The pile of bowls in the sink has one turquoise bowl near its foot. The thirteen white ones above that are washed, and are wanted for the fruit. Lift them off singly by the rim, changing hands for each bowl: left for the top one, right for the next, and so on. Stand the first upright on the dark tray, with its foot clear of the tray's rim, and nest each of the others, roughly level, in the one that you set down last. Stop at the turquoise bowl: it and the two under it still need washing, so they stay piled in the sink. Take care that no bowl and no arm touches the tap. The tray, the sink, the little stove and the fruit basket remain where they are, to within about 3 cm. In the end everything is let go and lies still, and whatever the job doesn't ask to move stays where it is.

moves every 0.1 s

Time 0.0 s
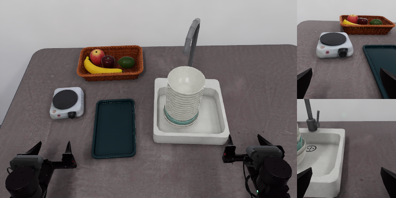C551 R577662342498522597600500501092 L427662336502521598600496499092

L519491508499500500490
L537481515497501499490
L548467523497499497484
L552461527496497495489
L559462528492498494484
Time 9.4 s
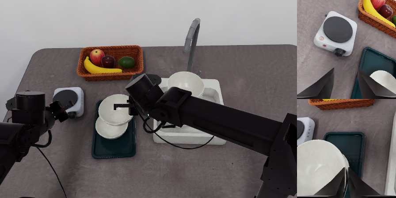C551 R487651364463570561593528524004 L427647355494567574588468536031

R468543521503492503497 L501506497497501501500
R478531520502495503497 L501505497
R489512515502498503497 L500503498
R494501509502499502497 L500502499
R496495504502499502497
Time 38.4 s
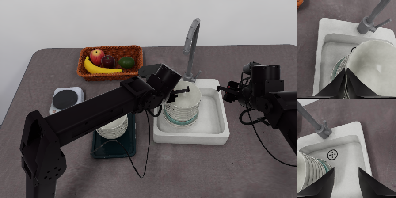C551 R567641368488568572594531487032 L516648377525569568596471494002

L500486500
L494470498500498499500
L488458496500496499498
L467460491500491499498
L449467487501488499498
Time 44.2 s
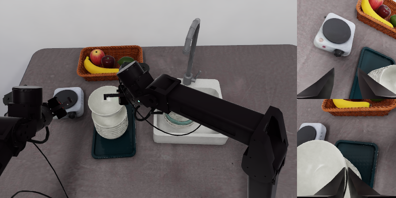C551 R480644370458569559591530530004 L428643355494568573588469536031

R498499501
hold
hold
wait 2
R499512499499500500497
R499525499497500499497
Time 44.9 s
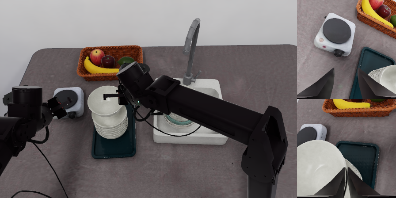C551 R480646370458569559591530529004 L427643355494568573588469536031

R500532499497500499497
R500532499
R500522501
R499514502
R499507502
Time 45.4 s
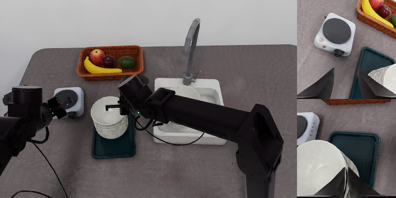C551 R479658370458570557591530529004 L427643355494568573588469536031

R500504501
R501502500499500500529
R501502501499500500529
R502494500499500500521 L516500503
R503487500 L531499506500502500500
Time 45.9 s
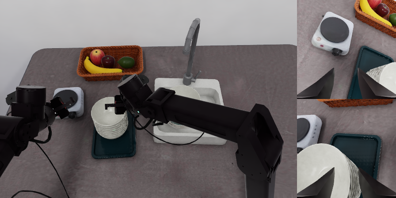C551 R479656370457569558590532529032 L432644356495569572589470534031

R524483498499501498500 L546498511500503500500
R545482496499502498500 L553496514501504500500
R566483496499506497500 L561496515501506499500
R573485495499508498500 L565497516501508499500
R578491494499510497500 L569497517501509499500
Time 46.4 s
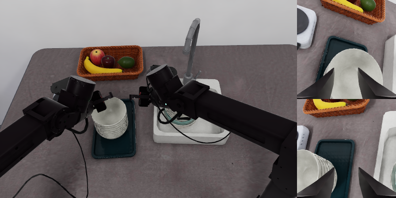C551 R503647370462569562592533520032 L460644363506570571593470522031

R579494494500512497500 L571497517501509500500
R579498493500512498500 L571497517502509500500
R579501493500513498500 L571497517502510500500
R578503493500513498500 L568498517501510500500
R577505493499512498500 L567498516501510500500
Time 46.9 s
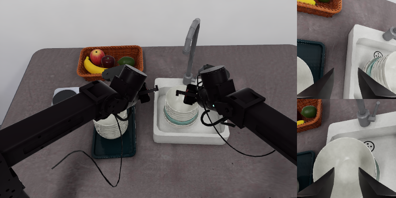C551 R540644370478567570595532499032 L495643372519569570595469504031

R573506493499510498500 L560500513500509501500
R569506492499509498500 L554502510499508501500
R552506493499505499500 L538503507499506501500
R537505494499502499500 L527504504499504501500
R517504495 L513503502
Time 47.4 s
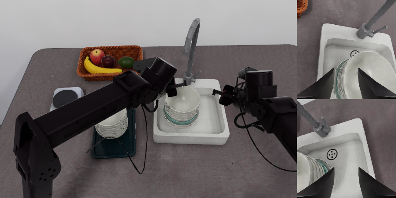C551 R566646370488567573594532486032 L514642377526568568595469494031

R505502495 L505503500
R500502496 L501503499
R500502496 L501503500
R500502496 L501503500
R501502496 L501503500
R501502497 L501503499
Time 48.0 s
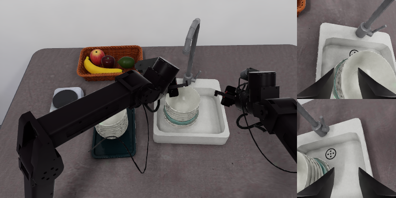C551 R567646369487567573594531487032 L515643377526569568595470494031

R500502498
hold
hold
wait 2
L501511501
L503521501
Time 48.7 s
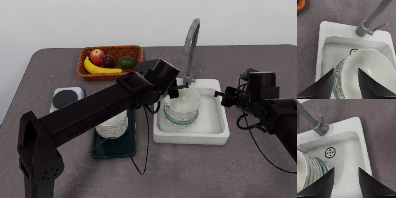C551 R567646368487568572594531487032 L515646377526569567595470494031

L504525501500500500488
L504522501501499499488
L502513502501499499487
L501507502501499499493
L501502501501500499491
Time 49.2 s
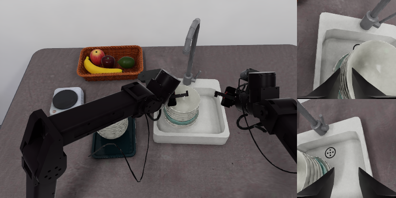C551 R567646368487568572594531488032 L516654377525570567595471494013

L500500501501500499494
L500499501501500499488
L500499501501500499491
L499492501
L499486500
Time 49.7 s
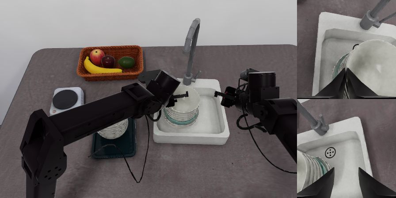C551 R567646368487568572594531488032 L517654377526570567595471494002

L493471498500498500500
L488458497501496499498
L468456493501491499498
L452461490501487499498
R490500503 L434477487501484499498
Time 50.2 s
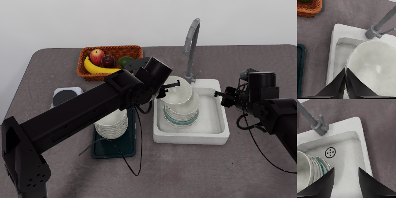C551 R566646368487568572594531488032 L504638373518570569596472503002

R481500505 L425489485501482499498
R472500509 L422497485501482499498
R469499512 L423500486502482498498
R469498512 L425503486502483498498
R471498512501503500500 L427504486502484498498
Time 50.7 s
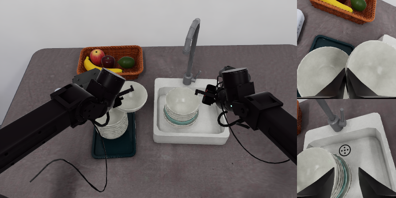C551 R551647371486569571595530490032 L467640363499570571592473529002

R478498510501503500500 L443503490502489498499
R484499508 L458501493503493498498
R494499505 L481499497502497498499
R499499504 L495496500
R502499503 L501496502
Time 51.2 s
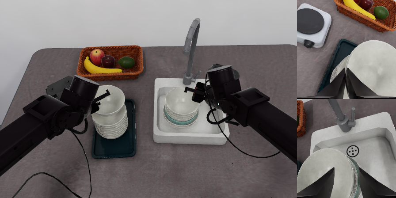C551 R545647373486568572595531489032 L453642360492570571589472537002

R502500502 L501496502
R502500502 L501495502
R502500502 L501495501502500498498
R501500502 L501495501
L501497501
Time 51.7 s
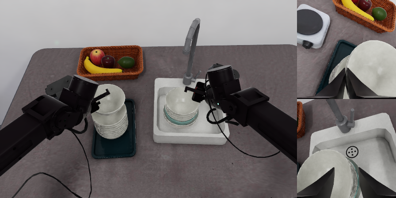C551 R546647373487568572595530488032 L453641360493569572588471536002

hold
hold
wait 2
R498511500 L499513501498500497498
R497522501 L498526503496500495499
R496527500500500500488 L498534502495501496499
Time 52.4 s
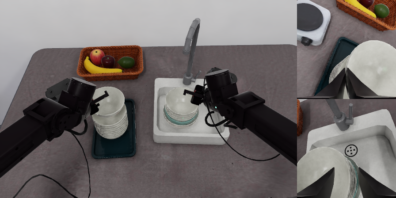C551 R545652373488568572595530487030 L452647361495571570587469538002

R497523501500500500488 L500533502497501497498
R498513501501500500487 L501524501
R499508501501500500493 L502516501
R499503500501499500491 L501509501
R499502500500499500494 L500506501
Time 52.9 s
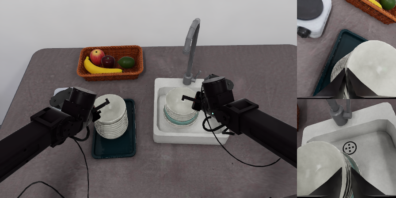C551 R545657374488568573594530487010 L453655361498572569587467537002

R499501499500499500489 L499504500500500500530
R499501499500499500492 L499503500500499500530
R499495499 L499495499499500501522
R498488499 L498488498498500501505
R490469499499498501500 L488483495498500502500
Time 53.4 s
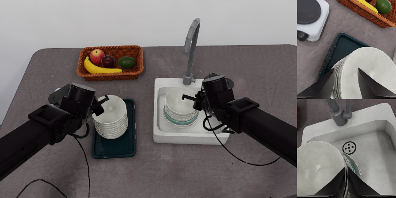C551 R545655374488569572595529487004 L452651362499571571586464537031

R481451500500496501497 L477484492498500503500
R460451499501492501497 L467485489499501504500
R446463497500489500497 L463485488500502505500
R433482495498486499497 L462487488500502505500
R429489495498485500497 L462490487499502506500
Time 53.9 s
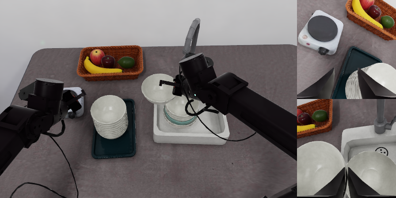C551 R521637373475568569595530504004 L436640358495568573586466538031

R426496496499485500497 L468493488498503505500
R425499496499485500497 L473494490498503504500
R427503497500486500497 L486499494498503502500
R430504497500486501497 L496503496498502501500
R446504497500490501497 L501505497498502501500
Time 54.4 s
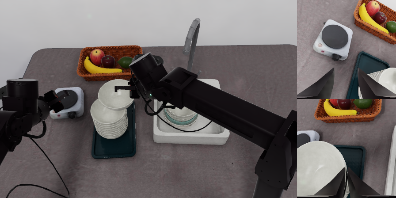C551 R487638371461568561592530526004 L427637356494567574587468536031

R459503498500493501497 L501505497497501501500
R480500499500497500497 L501505497497501501500
R492500500 L501505497
L501504498
L501503499
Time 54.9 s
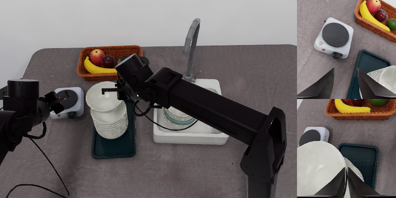C551 R480639370458569559591530529004 L427638355494568573588469536031

hold
hold
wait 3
R500512501498500500497
R500525501496500500497
R500533501496500500497
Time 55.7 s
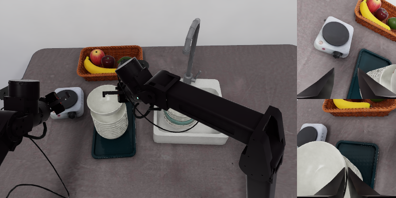C551 R480645370459571557591530529004 L428638355494569572588470536031

R499532502497500500497
R498521502
R498514502
R498507501
R499503502
